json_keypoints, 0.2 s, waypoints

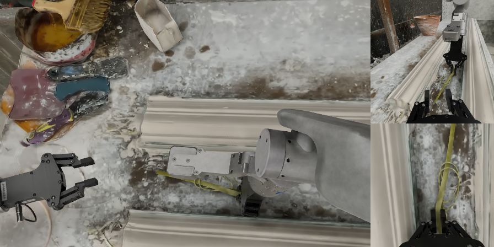R 324 -142 22, 1 34 -94, 100 -2 0, 7. L 325 98 122, 32 -94 -11, -95 -32 0, 28. Camera 150 -231 866, 32 22 -92, 9 -98 -20
{"right": {"points": [323.0, -183.3, 134.5, 310.7, -142.2, 21.7, 338.1, -142.8, 21.8]}, "left": {"points": [286.8, 210.7, 134.7, 302.7, 90.1, 121.6, 347.8, 105.5, 121.7]}}

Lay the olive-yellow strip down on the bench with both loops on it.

{"right": {"points": [323.3, -179.2, 131.2, 313.0, -142.0, 16.9, 335.9, -142.6, 17.0]}, "left": {"points": [287.3, 211.1, 134.4, 302.7, 90.4, 121.5, 348.0, 105.6, 121.7]}}
